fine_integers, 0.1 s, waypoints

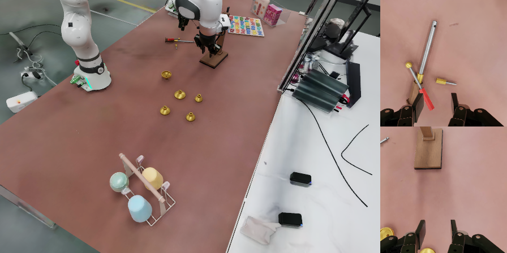R 548 -254 250, -5 39 -92, 99 -8 -9, 41. L 213 97 129, -6 -23 -97, 76 -64 11, 47. Camera 848 -1136 859, -22 56 -80, 89 45 7
54804,-25351,24966,-20662,-18707,-3260,4133,21319,9669,12893,26779,12207,-2239,4659

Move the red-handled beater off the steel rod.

55472,-27940,22241,-18875,-19217,-3719,4208,19550,9635,12082,26268,14286,-1531,4682
